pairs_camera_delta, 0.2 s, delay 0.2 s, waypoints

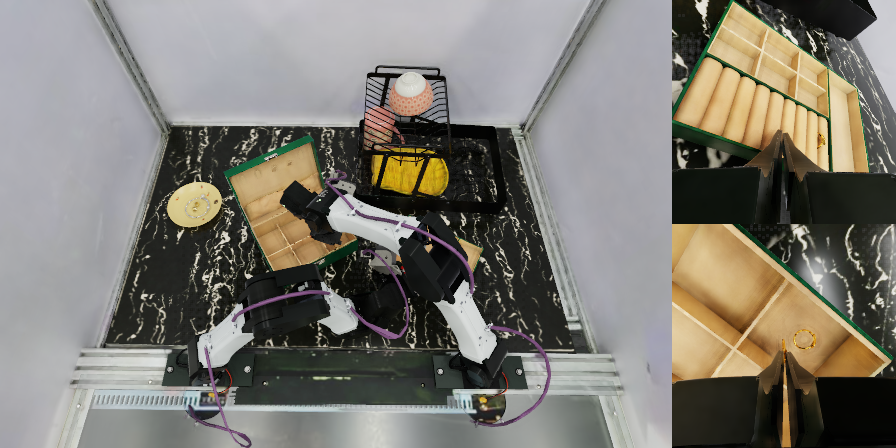R -13 32 1027, 16 2 99, 94 31 -16, 3. L 194 109 990, 47 -68 57, 76 -3 -65, 0. Camera 951, -1 -50 -86

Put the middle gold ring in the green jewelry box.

R: position x=+13 y=+4 z=+19 rotation rx=+0.7 ry=+2.4 rz=-1.5 grip=+10 | L: position x=-2 y=+2 z=+4 rotation rx=-0.3 ry=-1.2 rz=+0.6
